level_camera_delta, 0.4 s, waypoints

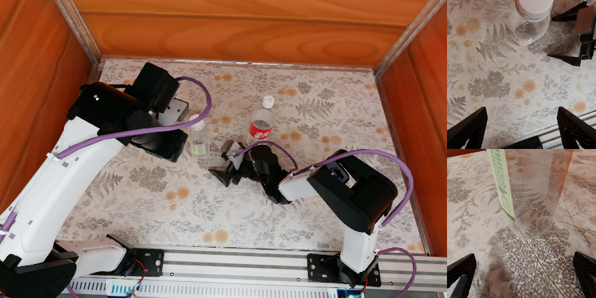R 0 752 317, -81 39 43, 48 4 87, 91. L -120 533 261, 12 96 24, 92 -2 -40, 62. Camera 779, 2 90 43, 100 -2 0

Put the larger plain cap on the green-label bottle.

R499461501509506508501 L500500500500500500501
